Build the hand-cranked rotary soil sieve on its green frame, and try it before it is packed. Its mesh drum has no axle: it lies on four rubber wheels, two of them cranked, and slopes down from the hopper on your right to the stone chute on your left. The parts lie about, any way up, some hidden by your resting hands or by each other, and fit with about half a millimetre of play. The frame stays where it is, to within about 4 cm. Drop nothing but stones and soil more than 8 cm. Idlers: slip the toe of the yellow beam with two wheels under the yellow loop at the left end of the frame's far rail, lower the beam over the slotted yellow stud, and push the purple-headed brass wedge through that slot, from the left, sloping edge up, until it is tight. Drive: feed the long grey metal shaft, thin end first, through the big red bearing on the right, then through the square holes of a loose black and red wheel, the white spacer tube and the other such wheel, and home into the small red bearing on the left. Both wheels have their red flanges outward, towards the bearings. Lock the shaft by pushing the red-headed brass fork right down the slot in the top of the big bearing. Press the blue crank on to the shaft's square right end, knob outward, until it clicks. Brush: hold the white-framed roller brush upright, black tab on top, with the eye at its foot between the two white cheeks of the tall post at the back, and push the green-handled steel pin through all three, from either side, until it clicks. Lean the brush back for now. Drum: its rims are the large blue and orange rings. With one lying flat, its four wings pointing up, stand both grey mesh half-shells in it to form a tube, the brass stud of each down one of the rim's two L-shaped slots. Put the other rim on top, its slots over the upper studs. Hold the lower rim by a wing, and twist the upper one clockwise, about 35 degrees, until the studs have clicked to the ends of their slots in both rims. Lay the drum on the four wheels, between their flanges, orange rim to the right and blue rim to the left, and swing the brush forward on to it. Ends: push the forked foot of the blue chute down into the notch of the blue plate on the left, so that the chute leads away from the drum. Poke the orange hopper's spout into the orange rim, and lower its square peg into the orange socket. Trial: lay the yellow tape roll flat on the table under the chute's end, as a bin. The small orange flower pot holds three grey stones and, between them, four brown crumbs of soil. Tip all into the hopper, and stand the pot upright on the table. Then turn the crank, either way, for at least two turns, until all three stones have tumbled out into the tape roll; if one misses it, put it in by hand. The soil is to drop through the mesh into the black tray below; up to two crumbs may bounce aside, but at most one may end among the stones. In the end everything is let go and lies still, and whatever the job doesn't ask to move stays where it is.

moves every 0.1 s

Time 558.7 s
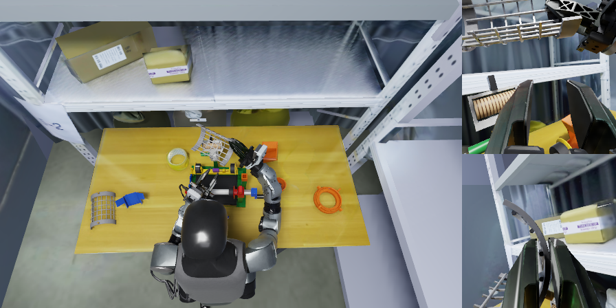C562 R501687363427457553550520584008e541734302 L488715346554458573582509444028e448751272

R493483487498494489493 L469506497487497505500
R494486487499494488493 L465508499485497506500
R495487487500495488493 L465509499485497506500
R494490487499494489493 L463510499484497506500
R494491487499494488493 L460512499483497506500
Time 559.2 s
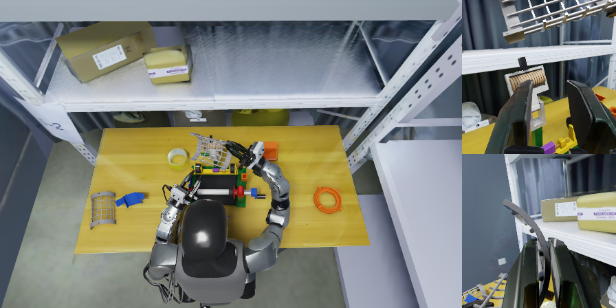C562 R498684358416472547545513588008e547726306 L475715344553473580584505446028e440749268

R495492488499495488493 L462512498484497506500
R495495488498495488493 L461513498484496506500
R494498487498494487493 L459514498483496507500
R495498488498494488493 L461515498484496506500e471481491
R495500489498494488493 L460516497484496506500e472478489
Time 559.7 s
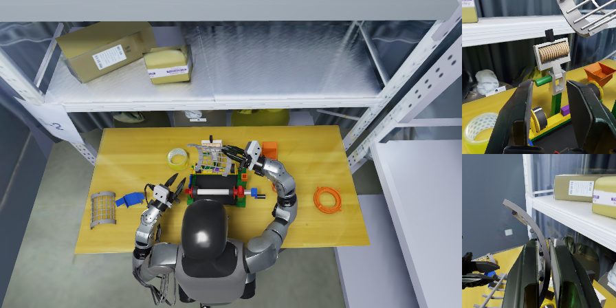C562 R495683352408493539538505592008e552716309 L458719342551498586586502449028e428743266

R495501489498494488493 L456517498483495505500
R495501490499495488493 L457514499485494505500
R495502489498495488493 L456516498485494505500
R495504489498495488493 L455518498484494506500
R496504489498495489493 L456518498484494506500
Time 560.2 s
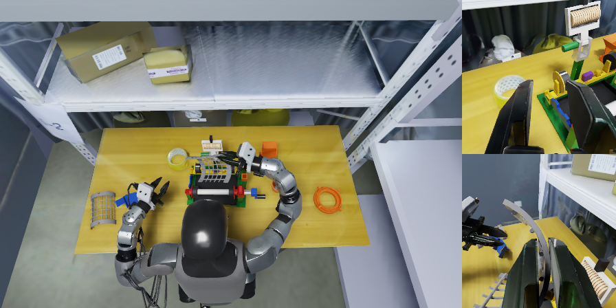C562 R492685346405514529530500596008e553707310 L442725341546520587589499454028e419734262

R496505490499495488493 L456517497485494505500
R496506490499495488493 L454519496485494505500
R496506491499496488493 L454518496485494506500
R496508492499496488493 L453518497485494507500
R497509492499496487493 L453518496485494506500
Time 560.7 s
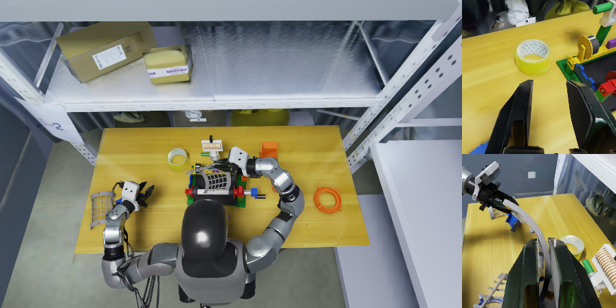C562 R489690340407533518518497598008e553700311 L426732339540542582590496458028e414726261

R497510492499496488493 L453518496485493506500
R496513490499495486493 L467511497491494504500
R494517488499494483493 L481505498496496502500
R494522487499494481493 L490502498498497501500
R494526487498494481493e495482501 L491502498498497501500
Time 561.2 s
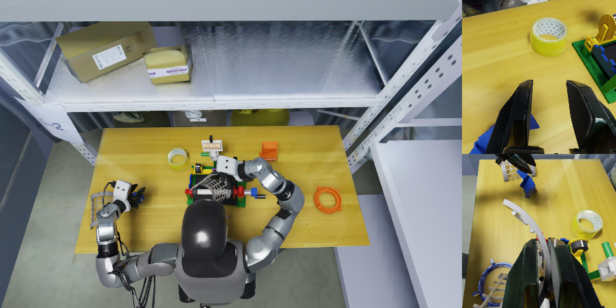C562 R486699333418557508506495600008e551694312 L418735338536550579592496461028e412722261

R493530487498493481493e494485502 L491501498498497501500
R492532486498492481493 L492501498498498501500
R492534487498493483493 L492501498498498501500
R493536489499494484493 L492501498498498501500
R495528494500496488493 L492501498498498501500
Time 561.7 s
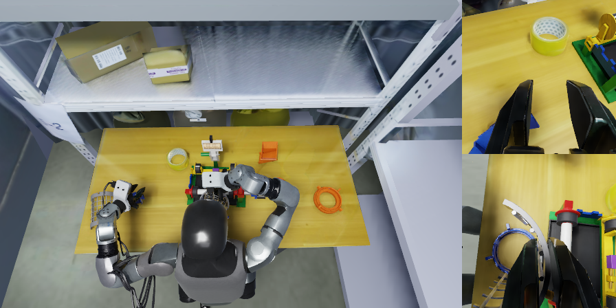C562 R483716325438578494490500600008e546691315 L418736338536550579592496461028e412722261

R496528497501498491493 L492500498499497501500
R496528499502499493493e495502503 L492500498499497501500
R495528499502498493493e495502503 L492500498
R495521498501498495493 L492500498
R495517501 L492500498
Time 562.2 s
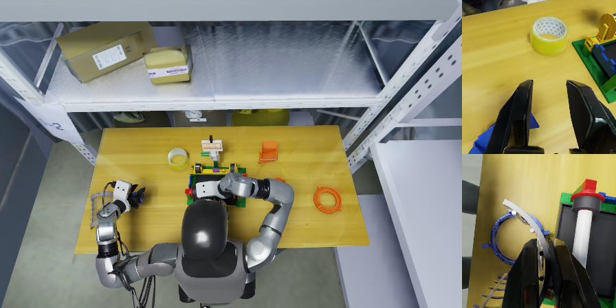C562 R482729322450586492486501599008e543693317 L418736338536550579592496461028e412722261

R497513503 L492500498
R497510504502500501493 L492500498
R496506504e501499499 L493500499
R496504506503501502493e501497499 L496500499
R496502505 L498500499
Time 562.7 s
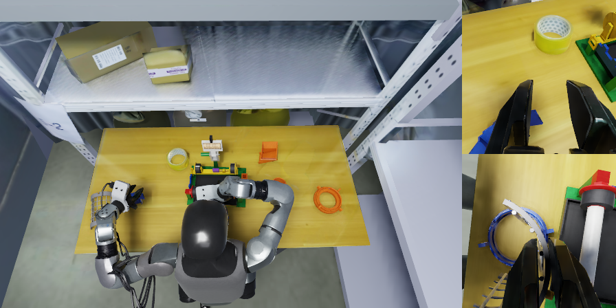C562 R482736322452587492485501599008e543696317 L417736338534551579593496463028e412722261

R496500505
R497500506502501502493
R497500505502501502493
R497501506502501502493
R496498507502501503493
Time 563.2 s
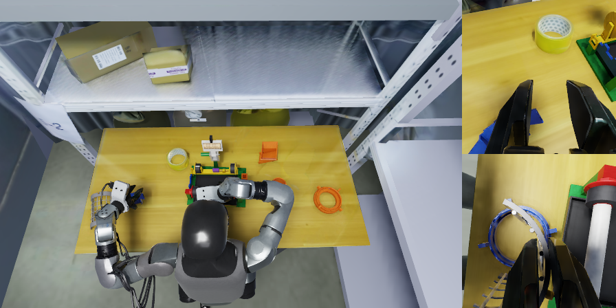C562 R482739321452587490485503599008e543697317 L416736338533551579593496463028e412721261

R496496507503501503493
R496494506503501503493
R497494506502502502493
R497494506502502503493
R497494506502502503493
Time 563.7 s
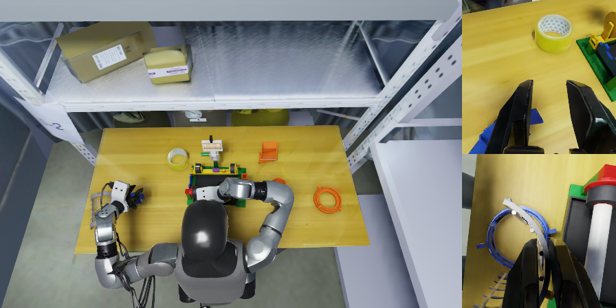C562 R482739321452587491485502599008e543697317 L416736338533551579593496463028e412721261

R496493506503501503493
R496493506502501503493
R496493506502501503493
R496493506502501503493
R497493506503502502493
R497494507503502502493
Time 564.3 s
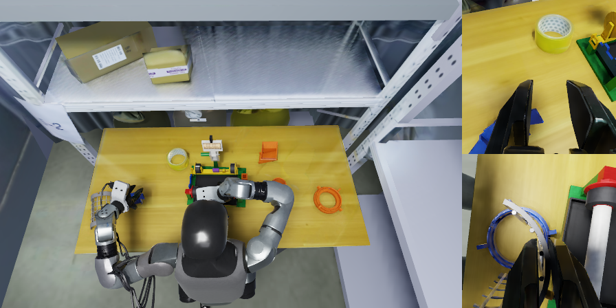C562 R482739322452587491485502599008e544697317 L416736338533551579593496463028e412721261

R497494505502501502493
R497494504
R497494504
R497494505
R498495505502501502493
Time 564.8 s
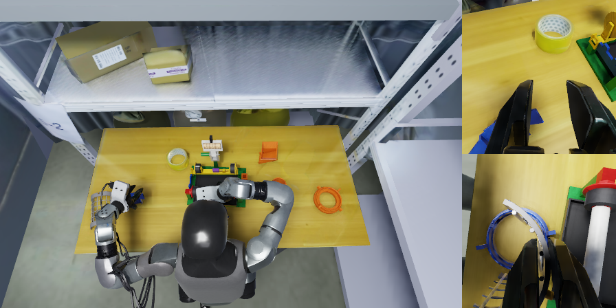C562 R482739321451587491485502599008e544697317 L416736338533551579593496463028e412721261

R498495505502502502493
R498495505502501502493
R498495504
R498495504
R498495505
R498495505
R498495505
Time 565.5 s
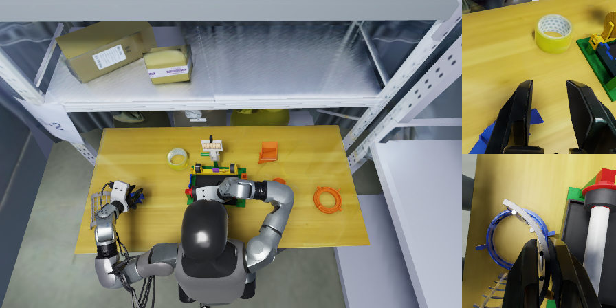C562 R482739322451587491484502599008e544697317 L416736338533551579593496463028e412721261

R498496505
R498496506502505502493
R497497507502508503493
R496497505501509503493
R495498504501509504493
R496498503501506503493
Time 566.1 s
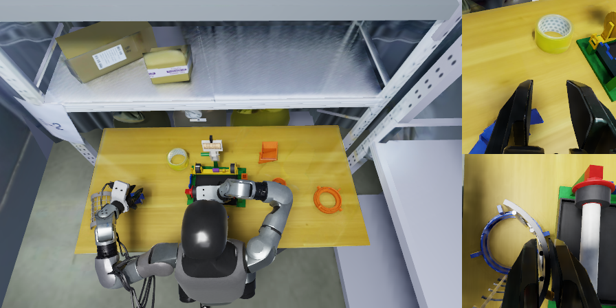C562 R481739323449586497493499600008e543699317 L416736338533551579593496463028e412721261

R497497502500503502493e502497499
R498497501e502495499
R498497502
R498497503
R498497503
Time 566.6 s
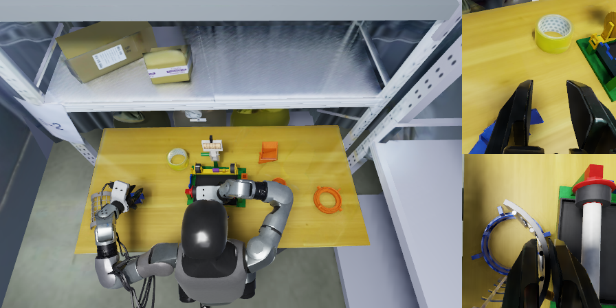C562 R481739323449586497495500600008e543699317 L416736338533551579593496463028e412721261

R498497503
R498496503
R498497503
R499497503
R499497503
R499497503
R499497503
R499497502501501504493
R499498501500501507493
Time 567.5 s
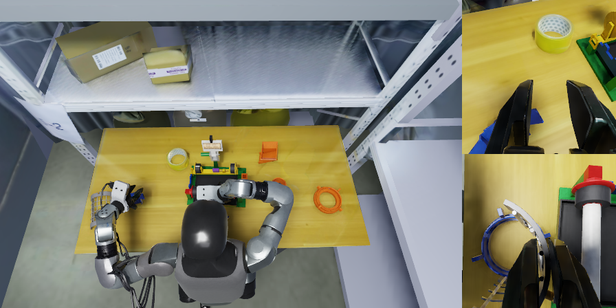C562 R481740323447585497496501600008e544699317 L416736338533551579593496463028e412721261

R499497501500501506493
R497494503502500504493
R498494504502500502493
R498495504
R498495504
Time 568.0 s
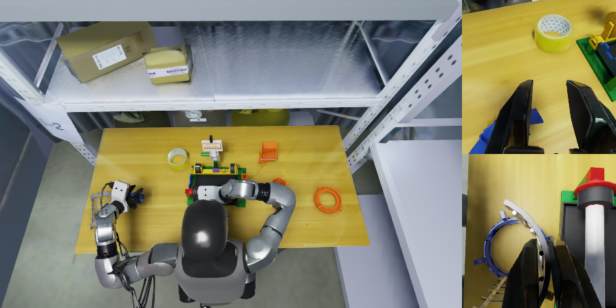C562 R481740323444583496496502600008e546700316 L416736338533551579593496463028e412721261

R499496504
R499496504
R499496504
R499496504
R499496504
R499496504
R499496503
R499496503
R499496503
R499496503
R499496504
R499495505
R499495505
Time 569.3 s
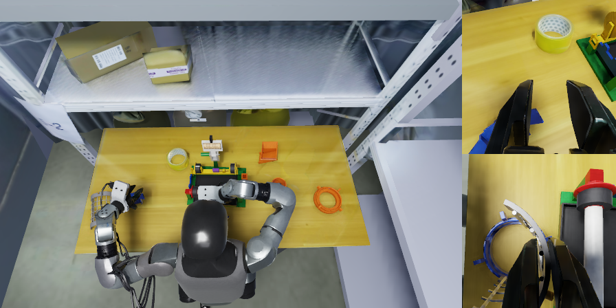C562 R481739323444583496495502600008e546700316 L416736338533551579593496463028e412721261

R499496504
R499497503
R499497503
R500497503
R500497503
R499497503
R499497503
R499497503
R499497503
R499497503
R499497503
R499497503
R499501502
R499505501502500499493
R499509500
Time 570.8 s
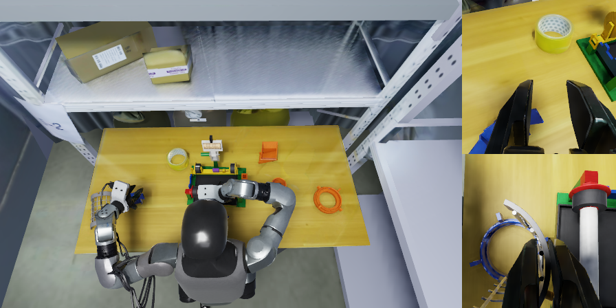C562 R480739324444583498496500600008e546700316 L416736338533551579593496463028e412721261

R500511500
R501511500
R500510500
R500511499
R501513499
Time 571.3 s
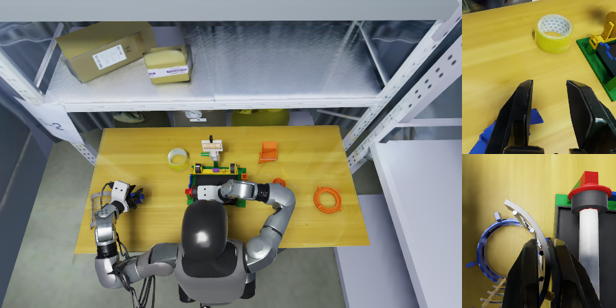C562 R480741324442582498496499600008e546702316 L416736338533551579593496463028e412721261

R503514499
R504513499
R505513498498501497493
R506513498498501497493
R506513497498501497493
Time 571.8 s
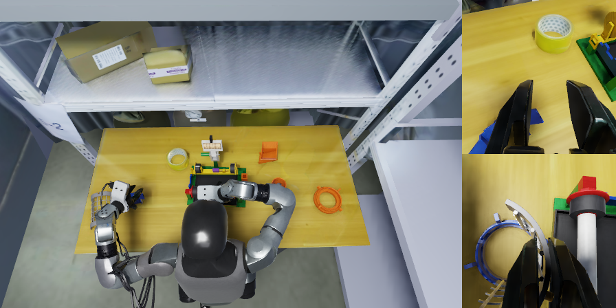C562 R479741325441581499495498600008e546702316 L416736338533551579593496463028e412721261

R506513497498501496493
R506513497498501496493
R506513498498502496493
R506513497498501496493
R506513497498501496493
R506513497498501496493
R506513498498502496493
R506513498497502496493
R506513497497501496493
R505513497498501496493
R504508497498501497493
R503503499499501498493
R501499499499500499493
R500495500500500500493
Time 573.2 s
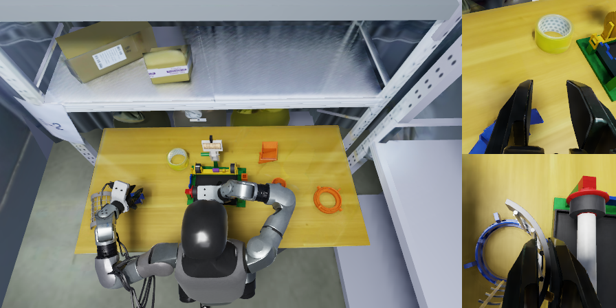C562 R479741325442581499495497600008e546702316 L416736338533551579593496463028e412721261

R500496500
R499497500
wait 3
R500497499
R500496499498499501493
R500497499
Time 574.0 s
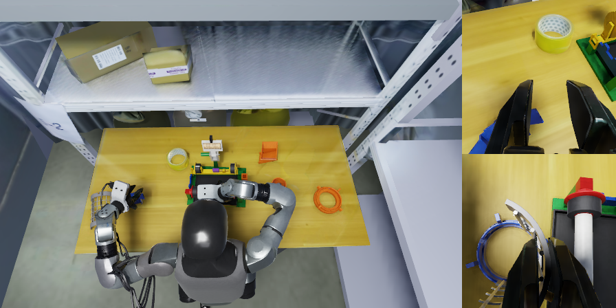C562 R479739325441581498494498600008e546701316 L416736338533551579593496463028e412721261

hold
hold
hold
hold
R500503500
R501505500
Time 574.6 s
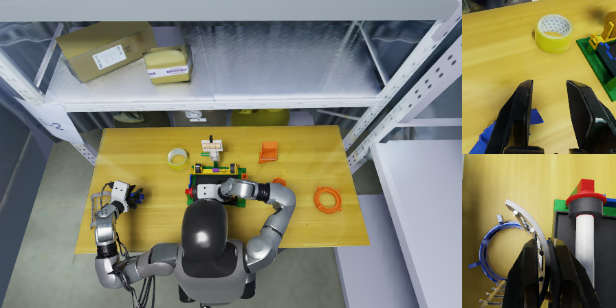C562 R479739325441580498494499600008e546701316 L416736338533551579593496463028e412721261

R501509500
R501510499
R501510500
R500510500
R501511501
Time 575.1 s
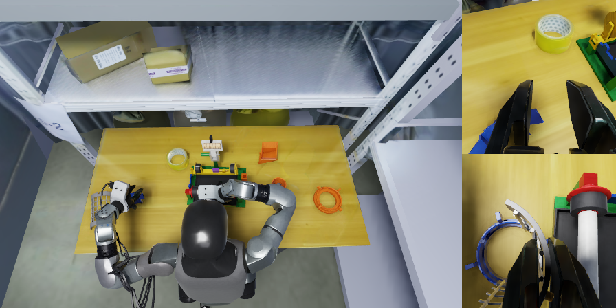C562 R479743325441580497494499600008e547703315 L416736338533551579593496463028e412721261

R500510500
R500508499
R500505499
R500503499
R500503499
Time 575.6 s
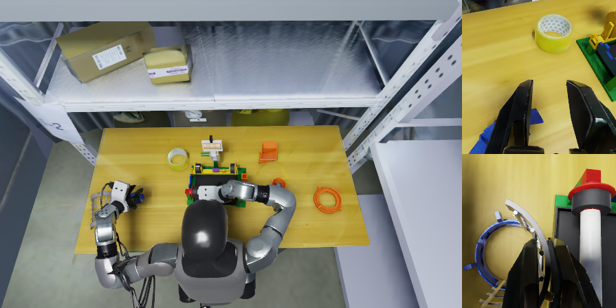C562 R479744325440580497494499600008e547704315 L416736338533551579593496463028e412721261

R500503499
R500502499
R500502499
R500503498
R500503498
R500502499
R500502499
R500503499
R500502499
R500502499
R500501499
R500500500
R500500500500500500514
R500500499500500500510
R500500499500500500506
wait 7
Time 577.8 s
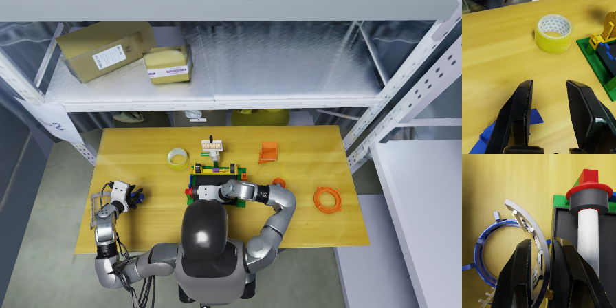C562 R479744326440580498495498600017e547704315 L416736338533551579593496463028e412722260

R508489498 L493501493501492498511
R517478497499500499500 L487502486502484496511
R502471496498499501500 L485501481503481496505
R483470497498500503500 L486500482502481496500
R479478499498500503500 L490499487502486497500
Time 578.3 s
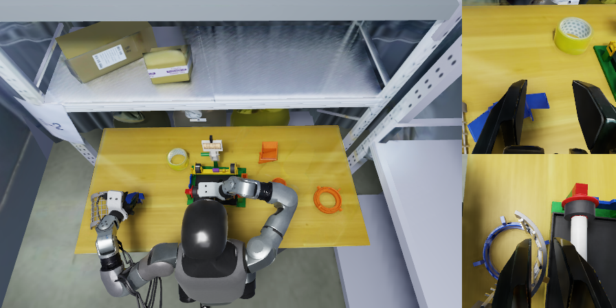C562 R479734325439579498494498600017e547699315 L411736332516547587599492486038e417727254

R483477505497506507500 L490500486501485497500
R481473508496509512500 L488502483501483496500
R485478506496506511500 L492502486500487497500
R494481506497507511500 L491502486500487497500
R500481508498510513500 L488503484501483496500
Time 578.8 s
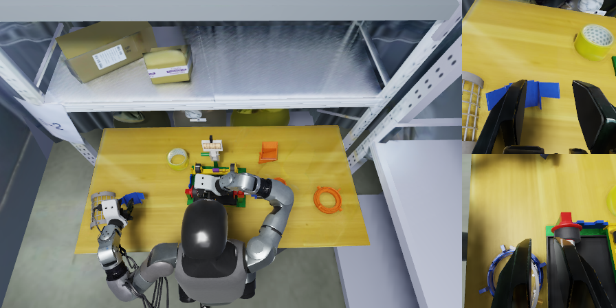C562 R474726329429570502506503600017e545699316 L406737325498545589599487509038e422733251

R507481509498514516500 L486505481501479494500
R511482507498514516500 L487505481500479494500
R517484506499515515500 L487506482499480494500
R519484506500515514500 L488507482499480494500e512504489
R525487506501517512500 L488507482498479494500e511501486
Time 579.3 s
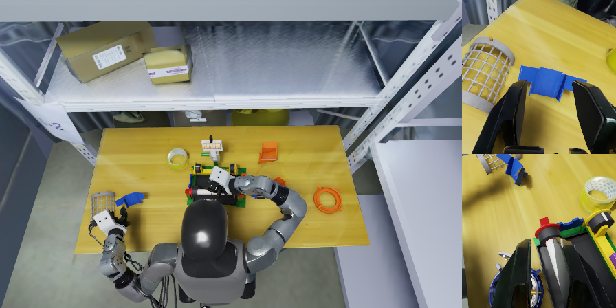C562 R482720334419555521531510595017e556704308 L398739316471546584588479542038e429738250

R528489506501517511500 L489506484499479494500
R532492505501517510500e523510467 L491507488500480494500
R534492506502517509500e520509465 L491509488498480495500
R523491504503512506500 L496506493498487496500
R524492505504511503500 L498507495498489496500
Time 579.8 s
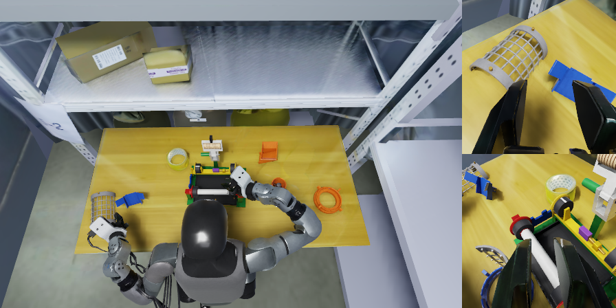C562 R497719338422547542553514583017e566707294 L393742310450550571570475567038e433740248

R529497504502513502500 L496509494498487496500
R531500504501513501500 L497509495498487496500
R530497504503511501500 L497509496497487497500e504502500
R533498504503511501500 L498510496497487497500e503503501
R537500506503513499500 L498511496497487497500
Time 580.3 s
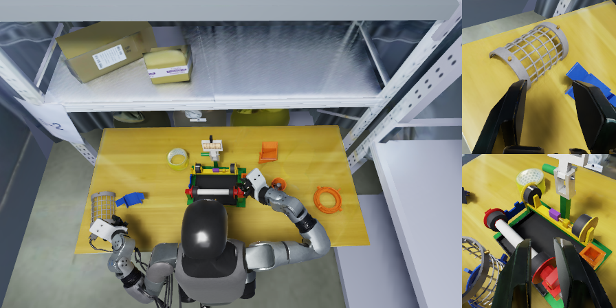C562 R512722340432547557569516570017e571707282 L391745308439554558553475581038e434742250

R538500506504512498500 L497512497496486498500
R539503505503512497500 L497512498495486499500
R542506504502512496500 L498513499495486499500
R542507504502511496500 L499514500495486499500
R543509504501510496500 L499514501494486500500
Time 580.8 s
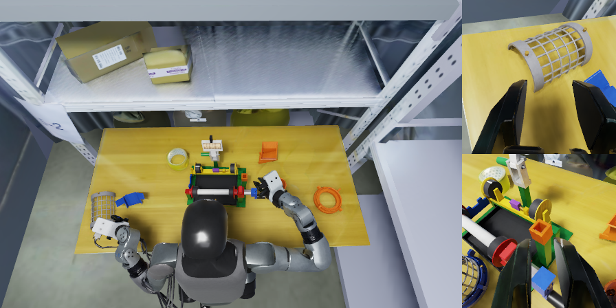C562 R527724341443547568580511559017e571711273 L389749307430558542535478591038e436745256

R543511503500509495500 L499515501494486500500
R543512502500508495500 L500516502493486501500
R542514501500508496500 L501517504493487501500
R541514501500507496500 L501516505493487502500
R540516500500505496500 L502517506493487503500
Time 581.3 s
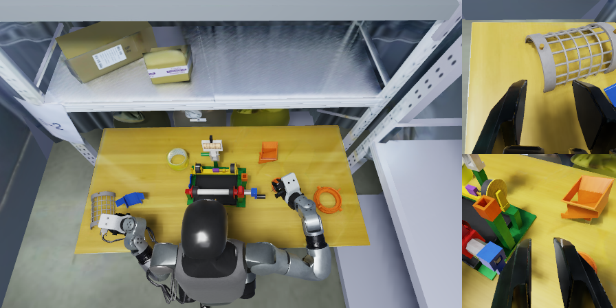C562 R547730343456550575588507547017e570713266 L387755308422560518512487598038e441749266

R540517499500503497500 L503517508493487504500
R537518498500503497500 L503515509494488504500
R525515498 L503510507496492503500e517504520
R512509498 L504512510495491504500e521503524
R503505498 L504514511494489506500
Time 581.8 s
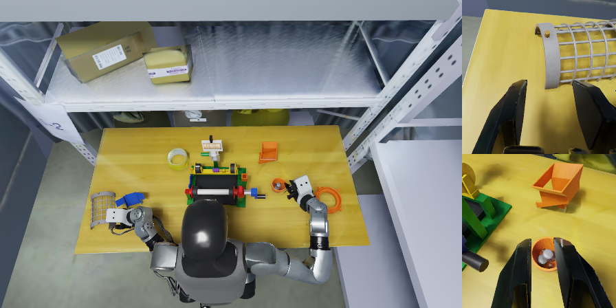C562 R559734344461550577590503544017e570714264 L387762311418558497493494600038e447751276

R500504498 L503513511494489507500
R499504498 L504511512496492506500
R499504498 L504508512497494505500
R498503498 L504507512498496504500e513497517
R498503498 L505505511499498503500e514497515
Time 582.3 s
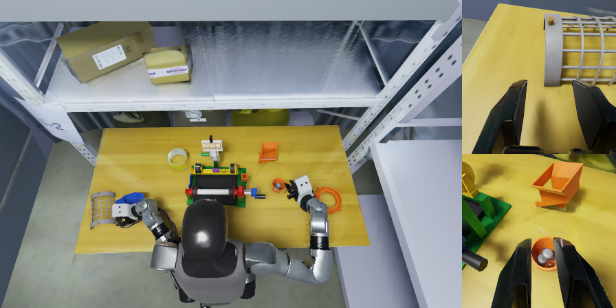C562 R559735344461550577590503544017e570714264 L388768314417552482479500598038e451750283

R499503498 L503504507
R499503498 L500502505
R499503498 L501503507
R499503498 L502503508
R499503498 L502501508
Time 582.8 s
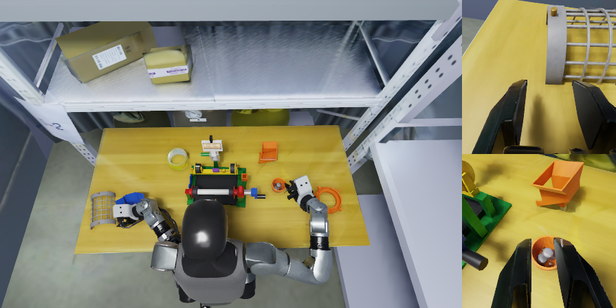C562 R559735344461551577590504544017e570714264 L387771313417551480477501597038e452750285

R499501498 L503498507
L503497508501503501500
L503496508501503501500
L503496508501503501500
L503496508501503501500
L503496508501503501500
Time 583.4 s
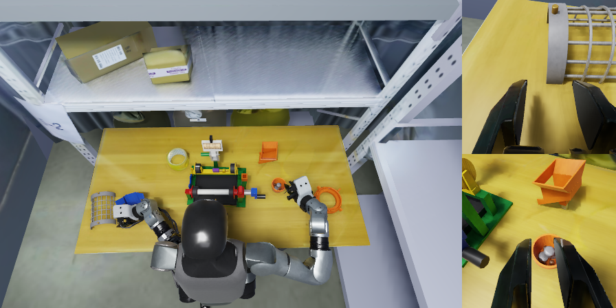C562 R559735343460551576590504544017e570714264 L387771313417551480477501597038e452750285

L503495508501502502500
L503496508
L502497505
L502498504
L502498504
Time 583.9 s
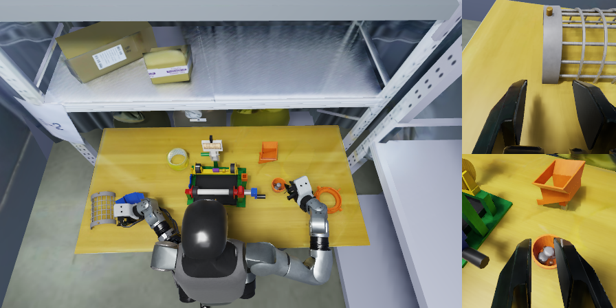C562 R559735343460551576590503544017e570714264 L387770314416550481478501598038e452750285

L502498504
L502498504
L502499504
L502498504
L502499503
L502499503
L502499502
L502500502
L501499502
L501499502
L501500502
L501500502
L502500502
L502500502
L501499502
L494497500
L488494498
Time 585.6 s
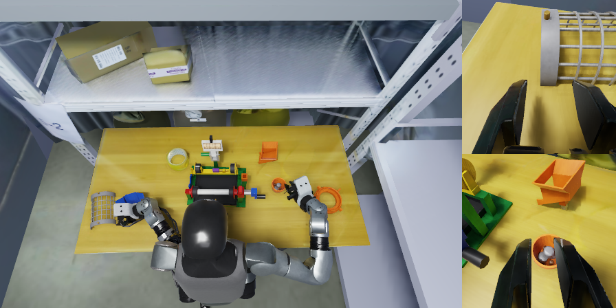C562 R559735343460551576590504544017e570714264 L386769314415550481478501598038e452750285

L485494497
L491496499
L493501499
L494504500
L493505500500499500500e499499504
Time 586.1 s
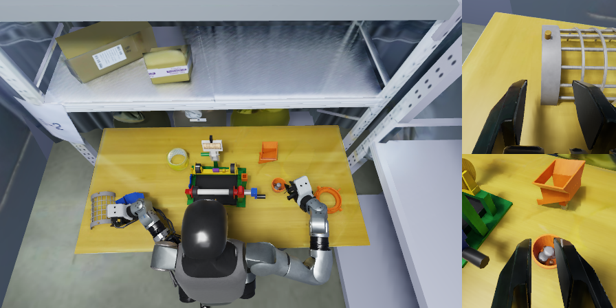C562 R559735343460551576590504544017e570714264 L381768313415550481479500598038e449750285

L493506499e499499504
L492504499
L493504499
L494502500
L497501501
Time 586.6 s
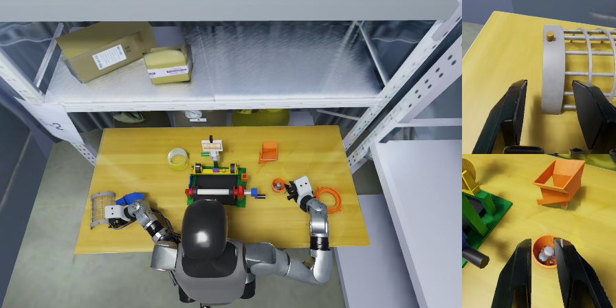C562 R559735343460551576590504544017e570714264 L378771312416550480477501597038e447749286

hold
hold
hold
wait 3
L500500500500501500462
L500500500500501500462
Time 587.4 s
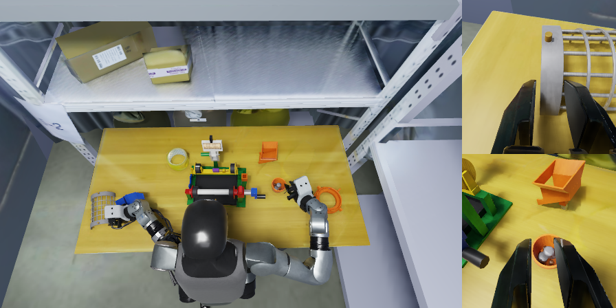C562 R559735343460551576590504544017e570714264 L378771312416550481478500597020e447749286

L500500500500500500478
L500500500500500500483
L500500500500500500483
L500500500500500500483
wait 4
L500485500
L500471500
L489456508505502506490
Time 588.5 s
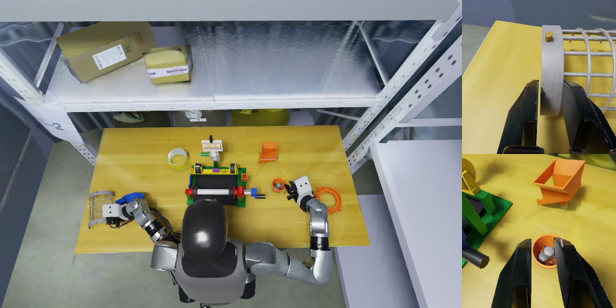C562 R559735343460551576590504544017e570714264 L377764312415549481478500598018e446749287

L477451516510505512490
L485453515510504517490
L499458513509503519490
L513463507508502521490
L518466504507502522490
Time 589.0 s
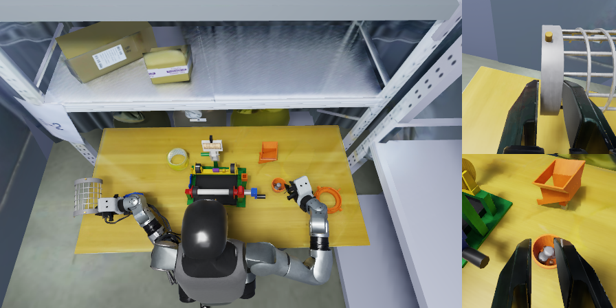C562 R559735343460551576590504544017e570714264 L374748317405530489484486598018e444748287

L523469502507504522490
L525469502507506523490
L526473501506508522490
L526475501505510522490e515505477
L526478500504512521490e513504475
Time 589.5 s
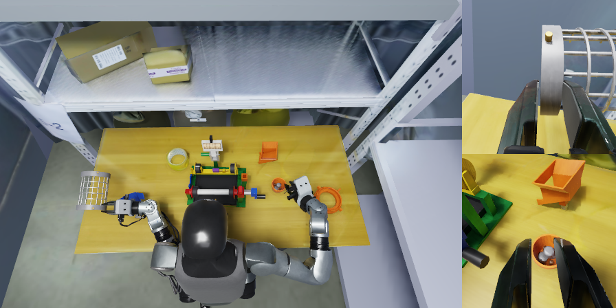C562 R559735343460551576590504544017e570714264 L384737318400498499500477597018e450751278

L525479499502512520490
L524480500501512520490
L524483500499513519490
L524485499498513519490
L523486499497513519490
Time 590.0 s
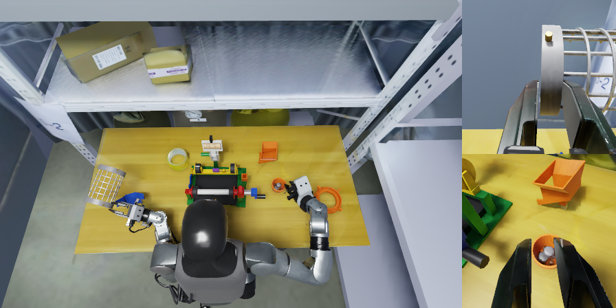C562 R559735343460551576590504544017e570714264 L395730318408468521527485595018e452751264

L522486499497513519490
L521489499495512518490
L520491498494512518490
L520491498493512518490
L519491497493512518490
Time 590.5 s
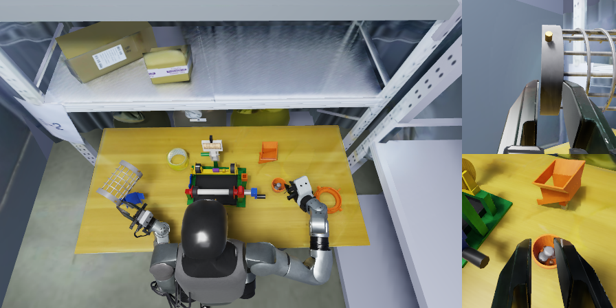C562 R559735343460551576590504544017e570714264 L404726319424449540546502589018e450749255

L519492497493512517490
L519493497494512517490
L520493496494512517490
L519494496494512517490
L519494495494513517490
